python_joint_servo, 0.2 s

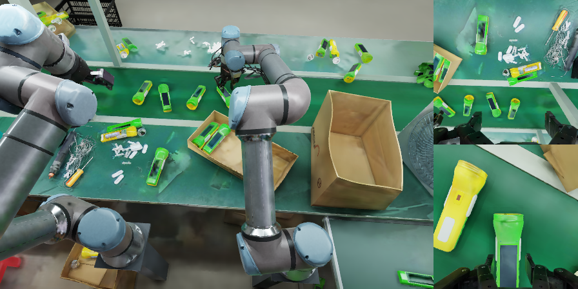R joints 99 -39 54 -104 -90 -18, 772 -36 74, 0 1 -100, -47 88 1, 47. L joints 73 -126 112 -102 -82 -16, 372 370 420, 46 1 -89, -3 100 0, 88. Camera -176 -35 936, 57 3 -82, 7 -100 1
right.servo_j([1.736, -0.684, 0.947, -1.821, -1.567, -0.306])
right.gripper.move(0.047)
left.servo_j([1.272, -2.193, 1.951, -1.773, -1.428, -0.280])
left.gripper.move(0.088)

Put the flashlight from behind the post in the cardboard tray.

right.servo_j([1.738, -0.672, 0.963, -1.854, -1.571, -0.304])
right.gripper.move(0.063)
